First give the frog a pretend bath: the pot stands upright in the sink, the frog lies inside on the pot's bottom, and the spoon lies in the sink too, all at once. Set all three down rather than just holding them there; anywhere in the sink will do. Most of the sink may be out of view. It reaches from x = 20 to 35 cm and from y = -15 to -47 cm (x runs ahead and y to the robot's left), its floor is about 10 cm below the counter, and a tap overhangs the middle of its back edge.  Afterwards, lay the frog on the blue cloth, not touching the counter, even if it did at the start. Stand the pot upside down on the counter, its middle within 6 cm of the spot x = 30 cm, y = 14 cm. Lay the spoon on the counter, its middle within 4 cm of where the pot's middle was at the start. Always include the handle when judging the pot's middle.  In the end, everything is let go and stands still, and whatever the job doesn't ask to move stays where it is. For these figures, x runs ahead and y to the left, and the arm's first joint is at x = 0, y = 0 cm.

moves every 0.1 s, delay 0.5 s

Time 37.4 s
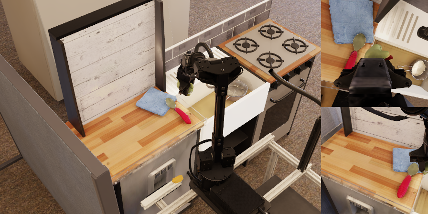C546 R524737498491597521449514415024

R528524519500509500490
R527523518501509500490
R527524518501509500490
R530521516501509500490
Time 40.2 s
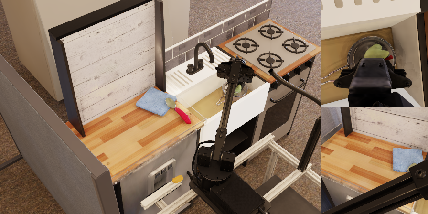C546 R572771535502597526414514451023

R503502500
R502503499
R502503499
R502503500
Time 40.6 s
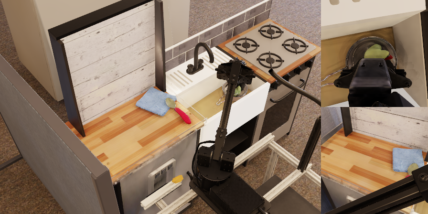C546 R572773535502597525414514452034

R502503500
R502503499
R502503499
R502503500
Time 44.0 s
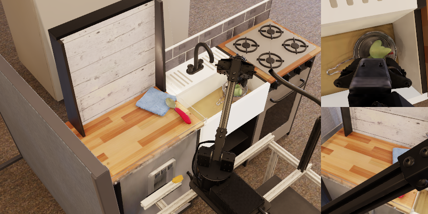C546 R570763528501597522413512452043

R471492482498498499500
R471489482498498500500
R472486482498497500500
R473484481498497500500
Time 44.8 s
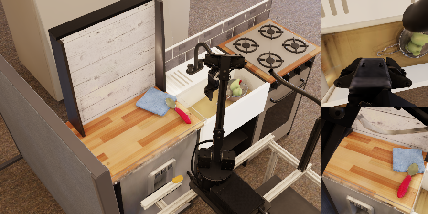C546 R548756512499599514414506449043

R472481477498497501500
R478486476497498501500
R480490474497498500500
R480495475
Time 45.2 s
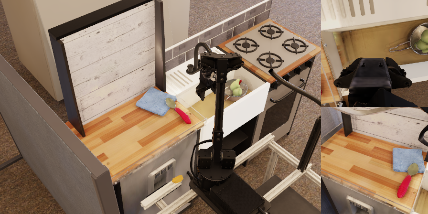C546 R540750505498599511415504447040

R482498477498499501500
R487498482
R492499490
R492501493499500501500
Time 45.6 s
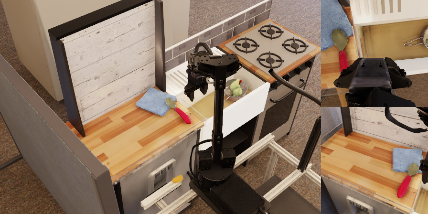C546 R529742494497600506418501443039

R492503492
R493504492
R494503494499500500500
R494502495
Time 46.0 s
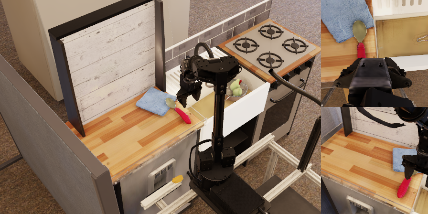C546 R524741487497600504419500442039

R494502495
R494503494499500501500
R494503495
R496501498
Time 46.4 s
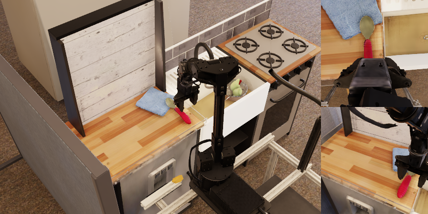C546 R521742483497600501419498442039

R498500500
hold
R498500501
R498500501
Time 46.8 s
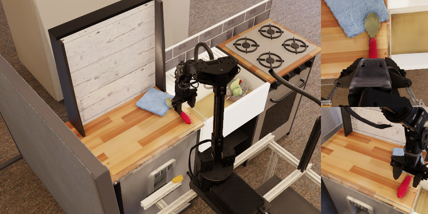C546 R519743480497600499419496441039

hold
R499507500
R499514499
R499518498
R498520497
R498520497
R499520497
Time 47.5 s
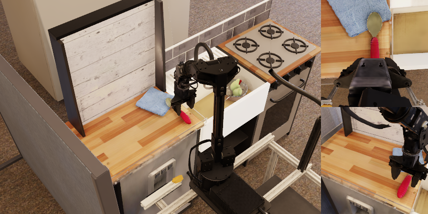C546 R519744481496600500419497441039

R500513498499500500461
R499506498499500500461
R499503500500500500476
R500503500500500500478
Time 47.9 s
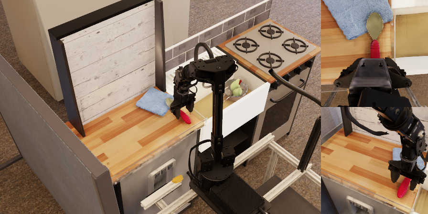C546 R519749480495600502419497441039

R500502500499500500478
R499502499499500500478
R499489501
R499475502
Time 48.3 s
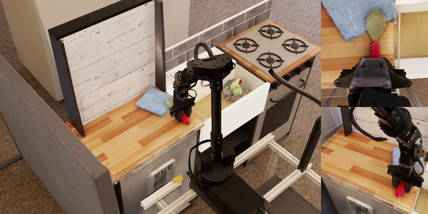C546 R518752480495600501419497441023

R499467502
R498463506
R498478505
R498492505
R499498502
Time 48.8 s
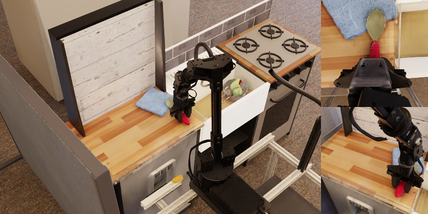C546 R519750478496600497419496442023

R499498502
R499498502
R499498502
R499498502
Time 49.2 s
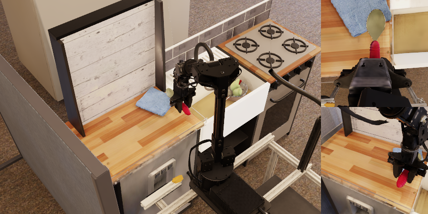C546 R518741480496600500419496442023

R499498502
R499498503
R499498502
R499498502
R499498502
R499498502
R499498502
R500499502
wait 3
R508500507501508500490
R516501515501516499490
R518502518501520499490
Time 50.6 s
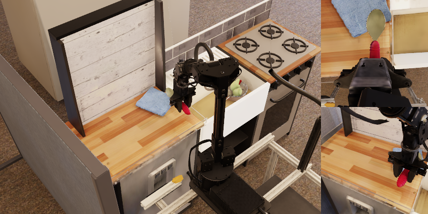C546 R518740480496600500419496442023

R519504518500520499490
R518505518499519499490
R518504518500520499490
R517505518500520499490
R517505518500519498490
R517507516500519498490
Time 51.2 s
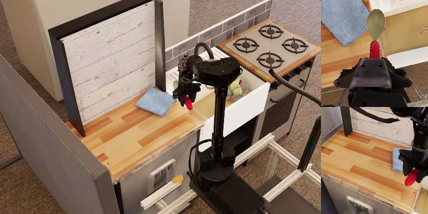C546 R522739486495600504409497460023

R517509515500519499490
R515511515499519499490
R514512515499519498490
R513523513499512498490
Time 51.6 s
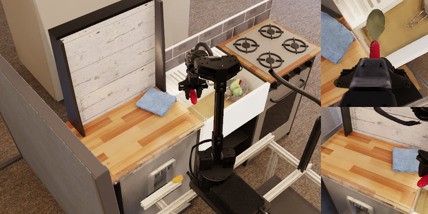C546 R527740493495600506401496487023

R513534511499505499490
R512532508499503499490
R509533503
R505537501
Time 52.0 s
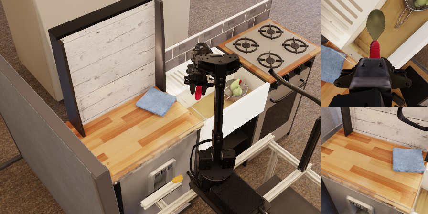C546 R531742500497600508401496516023

R504540498
R504526496
R503523497
R503525499
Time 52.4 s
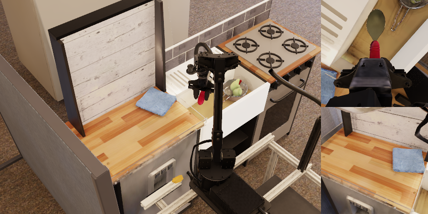C546 R535752504498600506403496524023

R504527497
R503522498
R503517499
R503514500
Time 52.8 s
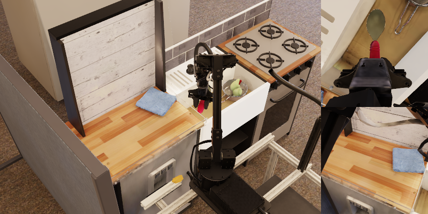C546 R535764505498600507403496525023

R503512499
R503511499
R503510500
R503510500
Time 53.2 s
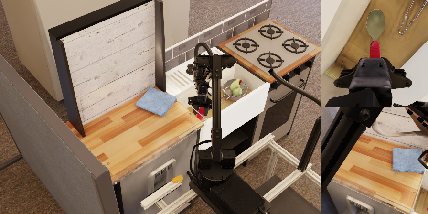C546 R535772504498600506403497525023

R503511500
R503508499
R503505499500500499518
R503504500500500499518
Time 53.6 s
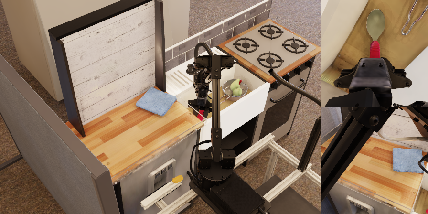C546 R535775504498600506403497525023

R503504499500500500514
R503503499
R502503499
R502504499
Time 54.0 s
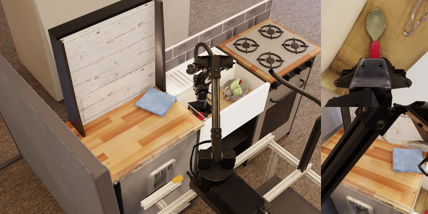C546 R535778504498600506403497525024

R502504499
R502503499
R502503499
R502503499
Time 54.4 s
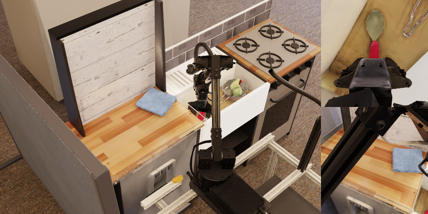C546 R536778505499600506403497525039

R502503499
R502503499
R502503499
R501502499
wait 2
R499487498
R498472496
R497463498501492498500
R497458500503485497500
R506467505503483497500
R514474510503482497500
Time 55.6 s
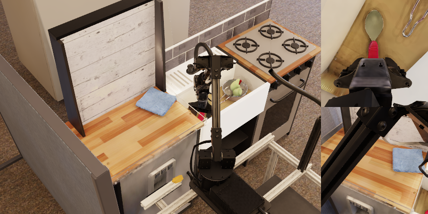C546 R536778505499600506403497525039

R524484514502483497500
R531489518503485497500
R526493514503492497500
R524498514502490497505
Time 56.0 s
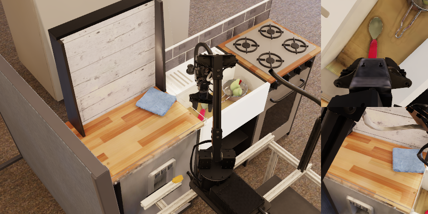C546 R537765505500600510401499513039

R525500519502484497505
R517501513501491498500
R520502513501493499500
R523502520501486498500
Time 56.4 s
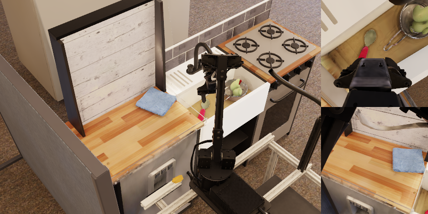C546 R546759510502599514401503488039

R517503515501491499500
R516504513501493499500
R514505515501490499500
R513504516501492499500
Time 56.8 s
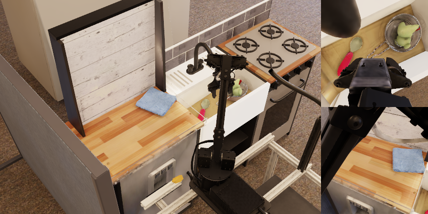C546 R556759518504598519406510468044

R511504511500495499500
R509503508500496500500
R506502507500495500500
R506502507500496500500
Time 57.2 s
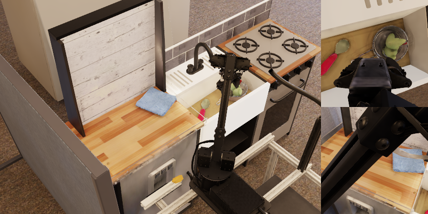C546 R563760524504598522412514455044

R505502506500498500500
R505502504500498500500
R504502504500497501500
R504502505500497501500
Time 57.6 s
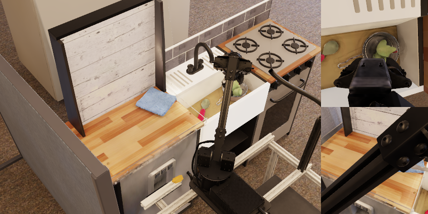C546 R567761529504597523417517447044

R504501503
hold
hold
hold
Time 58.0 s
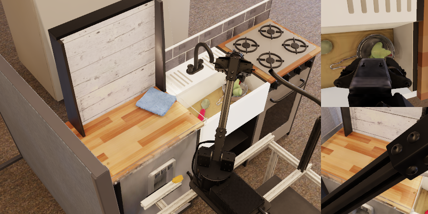C546 R570761532504597525420518442044

hold
hold
hold
R501509504
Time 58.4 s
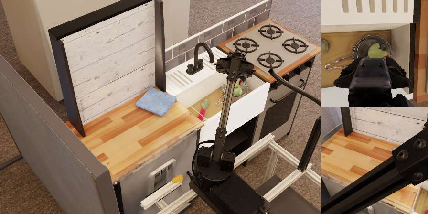C546 R571762533504597525421519441044

R502517508
R502523506
R501523504
R500523502
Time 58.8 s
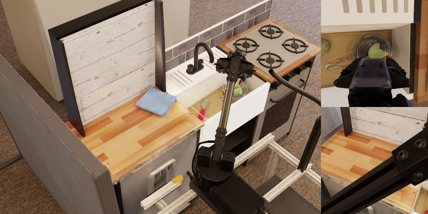C546 R571762533504597525421518441044

R500522503
R500512503500499500460
R500504502500499500460
R500501501501500500470
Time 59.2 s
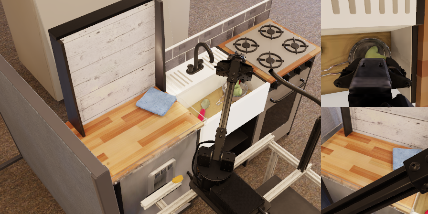C546 R572769535503597524421517441044

R500500501501500500476
R500500500500500500476
R500501499500501500476
R499487496
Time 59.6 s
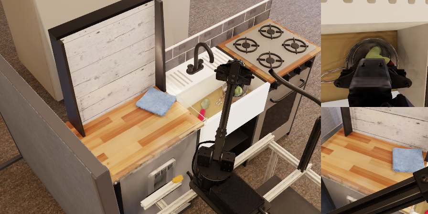C546 R572774536503597523421517440025

R497474491
R497466490
R498460494
R499475497
R499491498
R499499498
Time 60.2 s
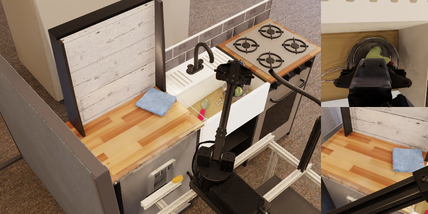C546 R571772534502598521421515440025

hold
hold
hold
hold
